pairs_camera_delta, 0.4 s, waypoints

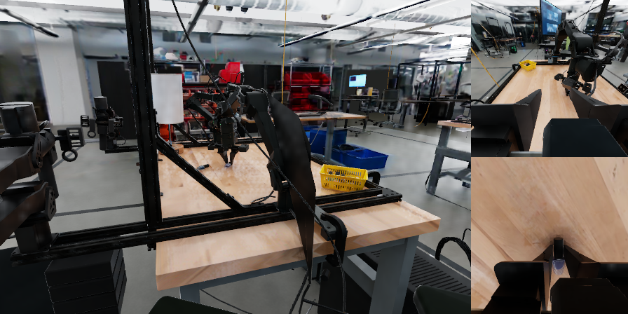R -28 26 1130, 6 94 35, 95 6 -32, 16. L 9 -225 1284, 26 50 -83, -96 7 -26, 45. Camera 351, 0 -96 -27

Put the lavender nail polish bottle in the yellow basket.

R: position x=+0 y=-13 z=-6 rotation rx=+0.6 ry=+0.2 rz=+0.4 grip=-16 | L: position x=-1 y=+0 z=+0 rotation rx=+0.3 ry=-0.2 rz=+0.4 grip=+1
